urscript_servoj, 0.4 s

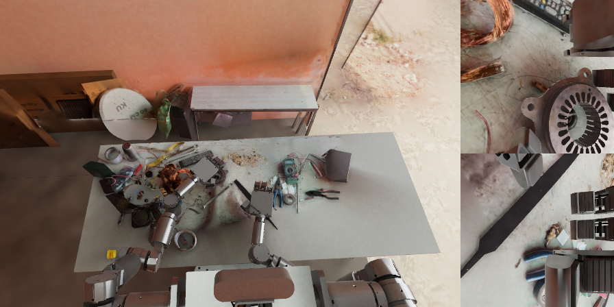R joints -111 122 -153 79 60 70 75, 423 -94 79, 22 6 -97, -73 67 -13, 43, tips -59 -64 138, -68 -114 135, -44 -132 134, -6 -90 64. L joints -110 -90 -78 54 -99 -31 -65, 571 122 35, -9 3 -100, 95 -29 -10, 83, tips -57 70 137, -88 181 129, -52 181 130, -11 105 32. Camera 32 41 1298, 47 -1 -88, -5 -100 -1
servoj([-1.9321, 2.1209, -2.6622, 1.3857, 1.0444, 1.2160, 1.3089]) # right
rq_move(167) # right
set_thumb([-0.059, -0.064, 0.138]) # right
set_index([-0.068, -0.114, 0.135]) # right
set_middle([-0.044, -0.132, 0.134]) # right
set_ring([-0.006, -0.090, 0.064]) # right
servoj([-1.9249, -1.5733, -1.3580, 0.9365, -1.7209, -0.5427, -1.1376]) # left
rq_move(91) # left
set_thumb([-0.057, 0.070, 0.137]) # left
set_index([-0.088, 0.181, 0.129]) # left
set_middle([-0.052, 0.181, 0.130]) # left
set_ring([-0.011, 0.105, 0.032]) # left

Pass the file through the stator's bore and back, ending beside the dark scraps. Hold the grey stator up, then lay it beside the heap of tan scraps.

servoj([-1.9372, 2.1087, -2.6652, 1.4301, 1.0673, 1.1868, 1.2745]) # right
rq_move(163) # right
set_index([-0.068, -0.113, 0.135]) # right
set_middle([-0.044, -0.131, 0.133]) # right
rq_move(97) # left
set_thumb([-0.057, 0.071, 0.137]) # left
set_middle([-0.052, 0.182, 0.130]) # left
